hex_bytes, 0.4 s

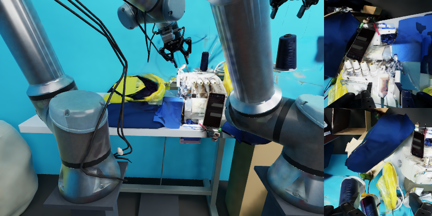R 439 -59 729, 4 88 48, -100 3 5, 88. L 85 112 806, 39 87 31, -92 34 20, 44. Camera 374, 0 37 93, 100 -1 0

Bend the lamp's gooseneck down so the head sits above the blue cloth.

8008008008008008000007FC8008608008008007FD
